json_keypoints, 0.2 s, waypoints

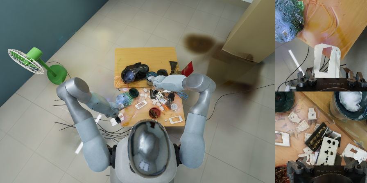R 524 -160 114, 12 -8 -99, 66 -74 14, 92. L 295 206 94, 0 0 -100, -84 -54 0, 66. Camera 4 32 1358, 40 -1 -92, -2 -100 0
{"right": {"points": [509.9, -150.8, 232.6, 487.0, -119.1, 106.1, 561.1, -201.2, 121.4]}, "left": {"points": [295.3, 205.9, 213.5, 259.1, 182.9, 93.5, 331.6, 229.2, 93.6]}}

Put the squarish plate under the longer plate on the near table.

{"right": {"points": [522.3, -171.9, 234.2, 505.9, -134.9, 106.4, 570.1, -233.6, 125.3]}, "left": {"points": [296.2, 206.8, 213.5, 264.8, 187.0, 93.8, 326.2, 226.0, 93.3]}}
